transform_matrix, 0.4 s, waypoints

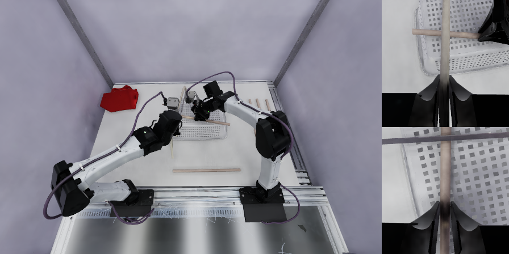R 381 -7 124, 16 69 -71, 97 -22 0, 14. L 288 96 215, 84 -14 -52, -15 -99 2, 10. Camera -114 14 860, 51 1 -86, -1 -100 -2
right matrix: 0.157 0.974 0.161 0.381 0.690 -0.225 0.688 -0.007 0.707 0.003 -0.708 0.124; gripper: 0.014
left matrix: 0.519 -0.152 0.841 0.288 -0.066 -0.988 -0.137 0.096 0.852 0.015 -0.523 0.215; gripper: 0.010

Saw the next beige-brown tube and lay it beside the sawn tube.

right matrix: 0.157 0.974 0.161 0.382 0.690 -0.225 0.688 -0.007 0.706 0.003 -0.708 0.124; gripper: 0.000
left matrix: 0.535 -0.279 0.798 0.212 -0.161 -0.960 -0.227 0.134 0.829 -0.007 -0.559 0.196; gripper: 0.000
